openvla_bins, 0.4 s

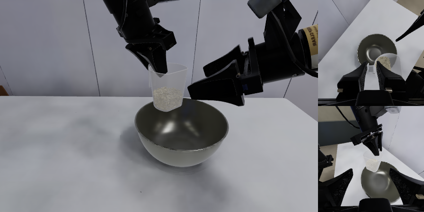R 77 -46 299, -83 18 53, 41 -44 80, 100. L -4 -79 360, 35 66 66, 58 40 -71, 24. Camera 327, 1 -87 -50

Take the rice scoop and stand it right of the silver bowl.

105 138 151 128 128 128 255 128 128 128 128 128 128 0
